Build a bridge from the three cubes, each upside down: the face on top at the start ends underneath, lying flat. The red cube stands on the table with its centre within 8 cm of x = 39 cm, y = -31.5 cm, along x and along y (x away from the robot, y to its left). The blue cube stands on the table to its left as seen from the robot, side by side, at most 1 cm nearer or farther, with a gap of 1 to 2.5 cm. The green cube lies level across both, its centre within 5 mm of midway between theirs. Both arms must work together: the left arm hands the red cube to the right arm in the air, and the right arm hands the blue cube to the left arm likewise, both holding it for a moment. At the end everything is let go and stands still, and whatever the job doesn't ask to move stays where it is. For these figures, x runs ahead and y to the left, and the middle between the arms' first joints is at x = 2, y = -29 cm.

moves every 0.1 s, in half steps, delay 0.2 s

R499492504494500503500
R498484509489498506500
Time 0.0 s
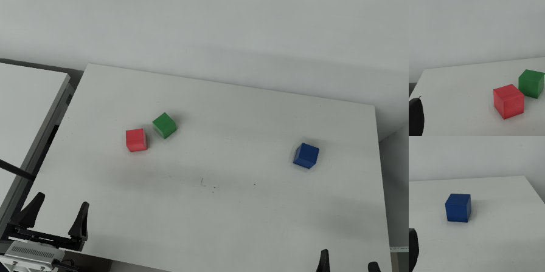C566 R572640250522519596597505477089 L424634278519506598598507480089

R496466521478498510500
R496440533472496513500
R497426562463498517500
R498428586455498519500
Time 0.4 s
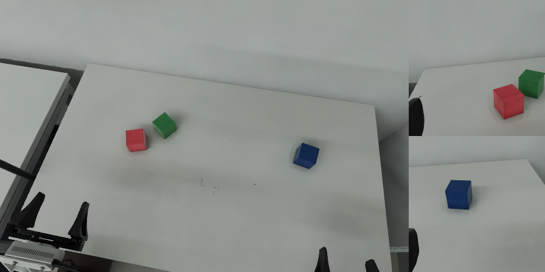C566 R571640252520534592597507476089 L424634278519506598598507480089

R500446612449502520500
R503464628446504516500
R505494637447506512500
R504514644449506508500
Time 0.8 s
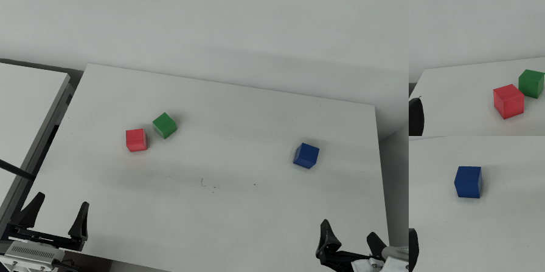C566 R571633269513563577596513474089 L424634278519506598598507480089

R501540638454508504500
R500556630458508502500
R502562608465508498500
R503560591469508498500
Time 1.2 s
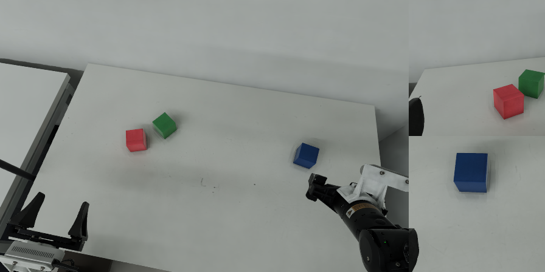C566 R570644293511585552594509466089 L424634278519506598598507480089

R504544564479506496500
R505528548487504494500
R507504527495502495500
R510488519499502494500
